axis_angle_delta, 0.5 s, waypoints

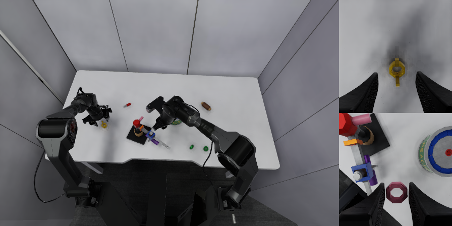R 293 -4 171, 17 17 -97, 71 -71 0, 29. L 350 333 49, 1 1 -100, 50 -87 0, 49. Camera -89 -22 936, 50 -1 -87, 2 -100 2

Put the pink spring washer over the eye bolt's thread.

right position: -3.5 6.1 -1.4; rotation: -0.03 0.04 1.00 11.4; gripper: 0.0
left position: 0.0 0.0 0.0; rotation: 0.04 -0.08 -1.00 0.2; gripper: 4.9
